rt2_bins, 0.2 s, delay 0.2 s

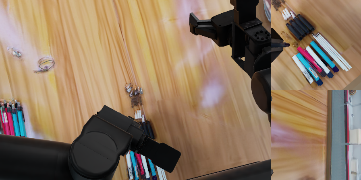R 456 -217 123, 79 14 -59, 15 -99 -3, 107. L 198 51 46, -1 0 -100, -77 64 1, 8. Camera 151 30 878, 19 -4 -98, -20 -98 0

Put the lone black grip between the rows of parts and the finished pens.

0 128 128 128 128 128 128 0 135 143 129 127 128 147 255
